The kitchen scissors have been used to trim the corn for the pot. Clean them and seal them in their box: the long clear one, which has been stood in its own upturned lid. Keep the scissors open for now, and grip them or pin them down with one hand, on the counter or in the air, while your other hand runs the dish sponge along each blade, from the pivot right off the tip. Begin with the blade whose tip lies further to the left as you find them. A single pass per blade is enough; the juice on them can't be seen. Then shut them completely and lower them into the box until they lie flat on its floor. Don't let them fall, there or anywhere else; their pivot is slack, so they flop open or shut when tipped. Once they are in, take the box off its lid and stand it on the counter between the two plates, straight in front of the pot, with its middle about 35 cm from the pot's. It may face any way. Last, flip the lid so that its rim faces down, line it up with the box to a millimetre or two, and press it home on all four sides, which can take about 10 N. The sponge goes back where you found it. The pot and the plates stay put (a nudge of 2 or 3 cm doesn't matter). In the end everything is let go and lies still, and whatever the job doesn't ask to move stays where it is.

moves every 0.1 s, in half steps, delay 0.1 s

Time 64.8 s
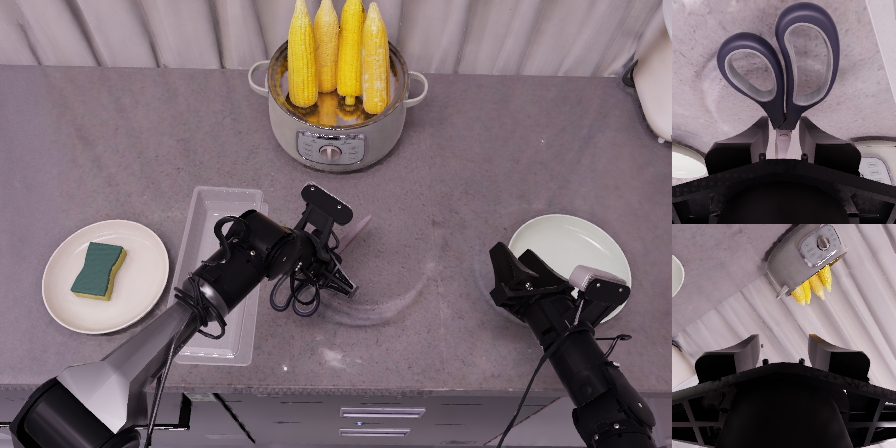C561 R556667332473520594418443488052 L494692340527590534420501560029

L419504496496468506490
L412506500498466505490
L408510506497464503490
L412516507497466503490
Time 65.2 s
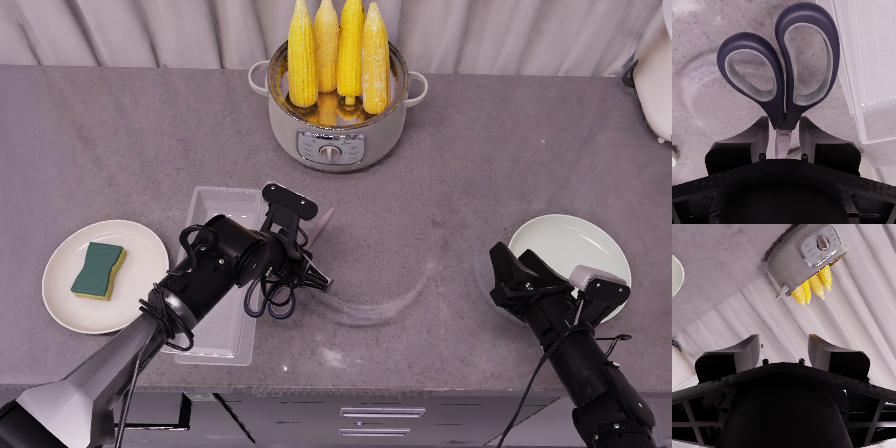C561 R556667332473520594418443488052 L481689339520590538410501544029

L414522511498466505490
L413526515500468504490
L422528516500470504490
L445528513500480504490
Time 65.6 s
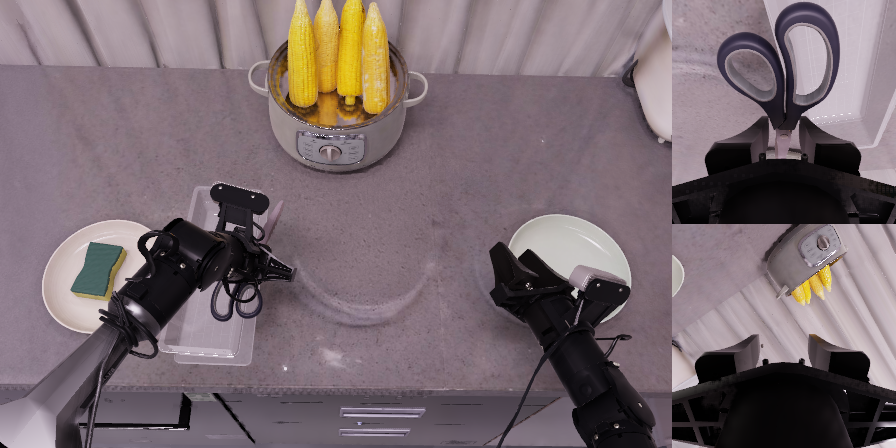C561 R556667332473520594418443488052 L466688340512590541403501526029

L454528510500482504490
L458528508500484504490
L458530508500486504490
L462530508498488505490
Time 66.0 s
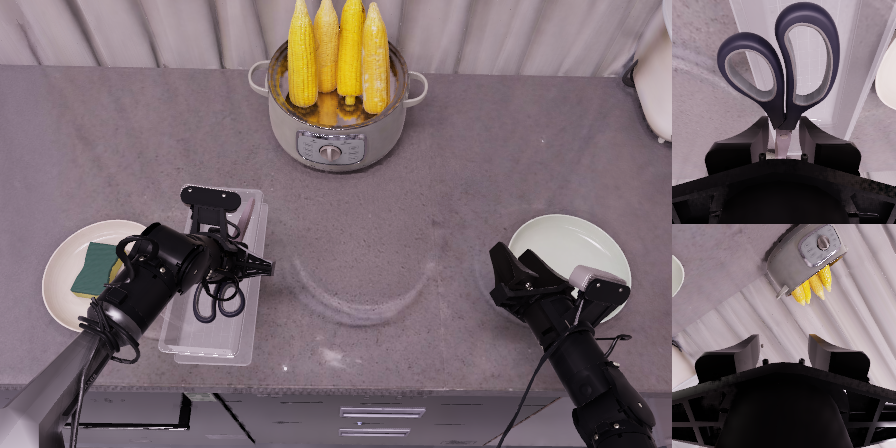C561 R556667332473520594418443488052 L460689340509590543401502517029

L469528508498490505490
L475528508498492505490
L477528507498492505490
L478528509498494505490
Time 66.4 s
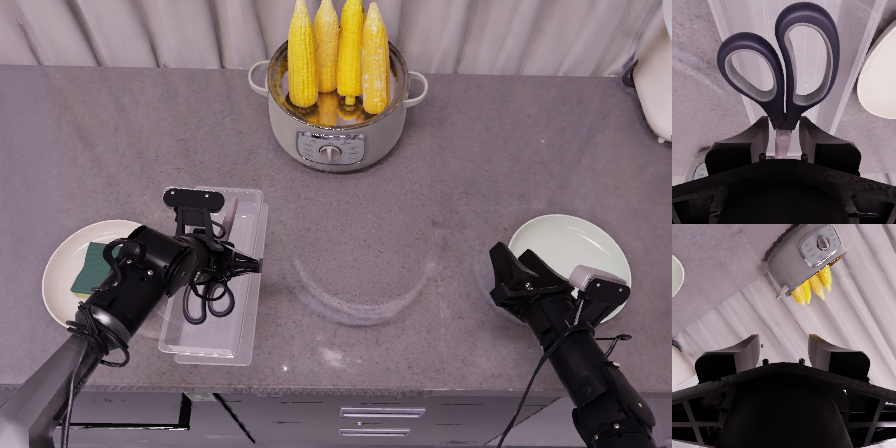C561 R556667332473520594418443488052 L455689340506590544401502510029

L478530509498494505490
L480528508498494507490
L486528508497496508490
L490528508496500506490
